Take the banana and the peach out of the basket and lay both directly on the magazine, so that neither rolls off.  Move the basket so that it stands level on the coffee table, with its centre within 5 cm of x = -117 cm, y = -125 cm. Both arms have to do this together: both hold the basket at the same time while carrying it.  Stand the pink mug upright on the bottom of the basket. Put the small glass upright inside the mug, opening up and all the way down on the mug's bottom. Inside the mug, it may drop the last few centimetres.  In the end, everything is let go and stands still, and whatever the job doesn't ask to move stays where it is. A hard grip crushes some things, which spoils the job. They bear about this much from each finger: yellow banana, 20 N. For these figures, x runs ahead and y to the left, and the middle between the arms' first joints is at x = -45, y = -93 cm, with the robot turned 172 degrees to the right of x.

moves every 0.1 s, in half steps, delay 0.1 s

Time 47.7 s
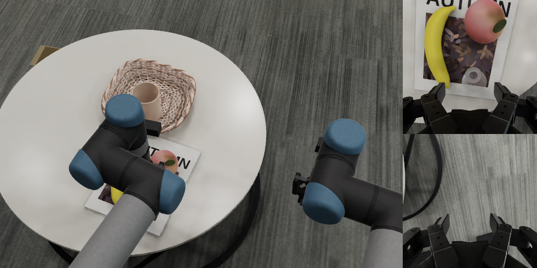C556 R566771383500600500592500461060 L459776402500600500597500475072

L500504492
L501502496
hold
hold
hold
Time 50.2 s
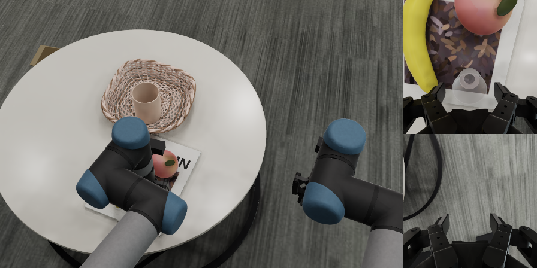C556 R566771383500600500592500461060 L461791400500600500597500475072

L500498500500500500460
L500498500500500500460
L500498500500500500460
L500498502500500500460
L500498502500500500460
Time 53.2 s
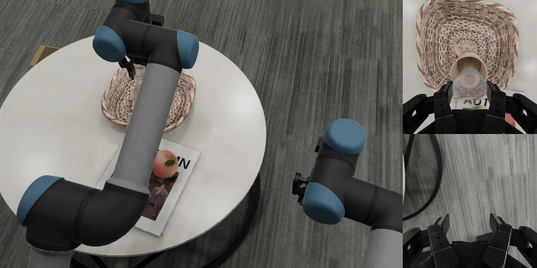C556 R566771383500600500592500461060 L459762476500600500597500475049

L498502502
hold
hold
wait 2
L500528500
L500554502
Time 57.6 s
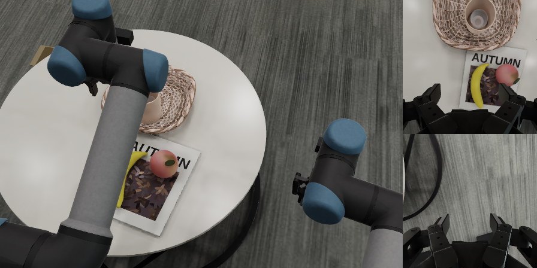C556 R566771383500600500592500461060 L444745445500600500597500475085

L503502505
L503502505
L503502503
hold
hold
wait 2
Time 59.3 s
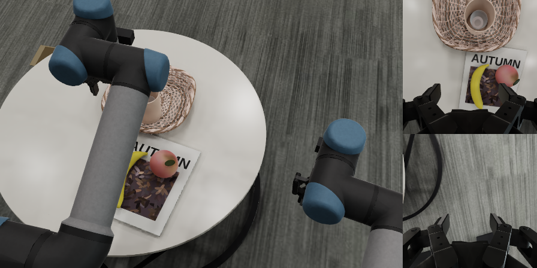C556 R566771383500600500592500461060 L444745446500600500597500475085

done
